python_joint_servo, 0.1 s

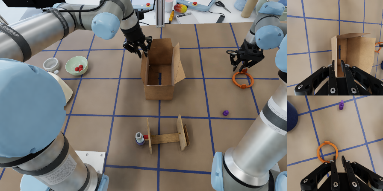R joints 73 -67 102 -118 -90 -182, 566 -410 66, -13 3 -99, 26 97 0, 26. L joints -100 -105 -95 -68 76 -9, 545 78 206, -1 -24 -97, -3 -97 24, 26. Camera 1 -2 775, 49 10 -87, 6 -100 -8
right.servo_j([1.278, -1.170, 1.784, -2.062, -1.571, -3.171])
right.gripper.move(0.026)
left.servo_j([-1.748, -1.830, -1.662, -1.181, 1.332, -0.149])
left.gripper.move(0.026)

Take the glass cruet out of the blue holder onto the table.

right.gripper.move(0.025)
left.servo_j([-1.735, -1.806, -1.627, -1.241, 1.330, -0.137])
